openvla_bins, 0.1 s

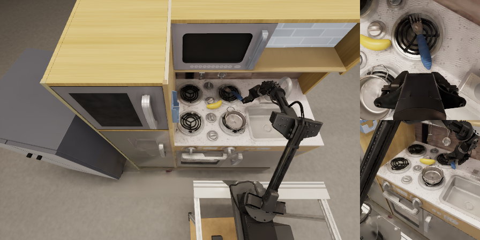R 320 -99 819, -26 16 95, 84 -46 30, 39. Camera 767, 0 -44 -90

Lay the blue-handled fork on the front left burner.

129 123 131 135 125 120 202
